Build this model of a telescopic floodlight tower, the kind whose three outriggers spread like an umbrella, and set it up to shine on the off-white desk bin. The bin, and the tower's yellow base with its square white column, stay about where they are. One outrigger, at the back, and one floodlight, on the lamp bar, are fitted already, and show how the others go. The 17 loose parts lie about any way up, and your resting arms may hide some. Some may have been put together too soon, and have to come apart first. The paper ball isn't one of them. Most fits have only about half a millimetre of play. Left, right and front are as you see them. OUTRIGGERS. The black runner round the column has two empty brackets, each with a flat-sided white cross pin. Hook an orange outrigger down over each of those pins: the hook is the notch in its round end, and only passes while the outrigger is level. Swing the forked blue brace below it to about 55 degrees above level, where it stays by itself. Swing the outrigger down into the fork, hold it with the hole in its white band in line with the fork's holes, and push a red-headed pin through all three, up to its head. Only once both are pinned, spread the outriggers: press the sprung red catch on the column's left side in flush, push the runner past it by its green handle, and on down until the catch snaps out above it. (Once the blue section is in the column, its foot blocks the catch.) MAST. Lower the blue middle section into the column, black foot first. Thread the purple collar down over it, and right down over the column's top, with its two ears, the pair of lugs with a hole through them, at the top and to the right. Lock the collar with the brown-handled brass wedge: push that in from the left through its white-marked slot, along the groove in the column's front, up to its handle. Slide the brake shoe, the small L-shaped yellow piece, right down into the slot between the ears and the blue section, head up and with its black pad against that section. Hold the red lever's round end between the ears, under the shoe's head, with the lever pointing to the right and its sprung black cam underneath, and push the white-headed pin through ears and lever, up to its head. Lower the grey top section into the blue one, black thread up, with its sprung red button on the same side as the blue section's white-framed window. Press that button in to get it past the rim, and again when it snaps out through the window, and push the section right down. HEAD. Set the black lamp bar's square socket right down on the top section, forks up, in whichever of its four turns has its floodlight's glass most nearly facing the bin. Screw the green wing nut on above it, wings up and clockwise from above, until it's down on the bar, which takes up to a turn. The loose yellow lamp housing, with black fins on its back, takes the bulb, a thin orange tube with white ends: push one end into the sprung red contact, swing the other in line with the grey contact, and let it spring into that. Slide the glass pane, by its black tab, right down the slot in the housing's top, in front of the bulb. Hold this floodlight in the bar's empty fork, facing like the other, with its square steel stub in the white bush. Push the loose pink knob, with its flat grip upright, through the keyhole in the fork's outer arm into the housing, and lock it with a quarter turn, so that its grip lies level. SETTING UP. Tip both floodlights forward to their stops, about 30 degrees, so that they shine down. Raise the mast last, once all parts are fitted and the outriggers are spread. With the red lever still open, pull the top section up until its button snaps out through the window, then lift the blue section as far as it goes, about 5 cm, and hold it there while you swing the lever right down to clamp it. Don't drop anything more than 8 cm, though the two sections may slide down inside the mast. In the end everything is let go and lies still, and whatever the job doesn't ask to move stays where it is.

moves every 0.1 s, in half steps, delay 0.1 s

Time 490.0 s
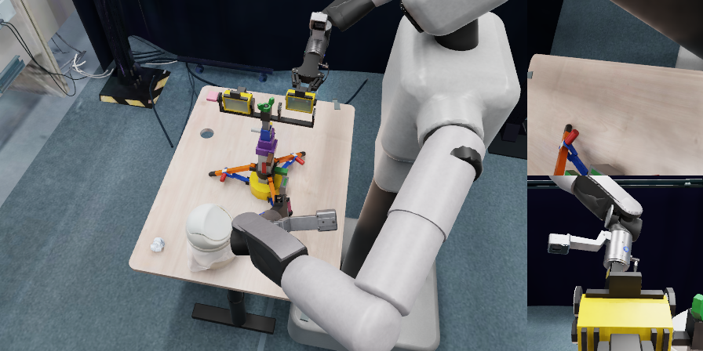C553 R527687459475501403403501525022e605638537 L519727401531563571512572432030e538644300

R498496494 L506434531524510502490
L504438528522508500490
L506438529524510500490
L506436531526512502490
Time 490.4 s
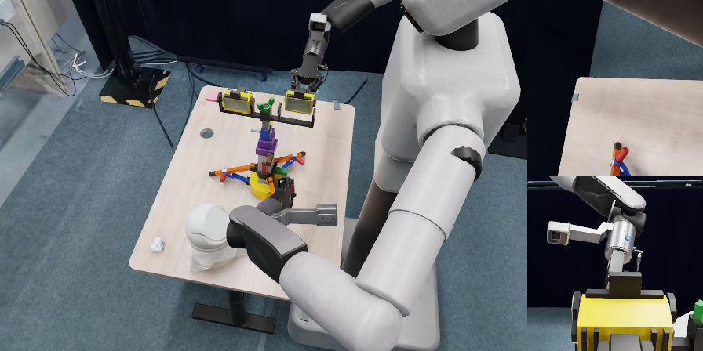C553 R527686458476501403403501524022e605638537 L521713406537549579508583444030e538644300

L504446526522508502490
L506446527522508500490
L510440529526512500490
L506456525522510500490
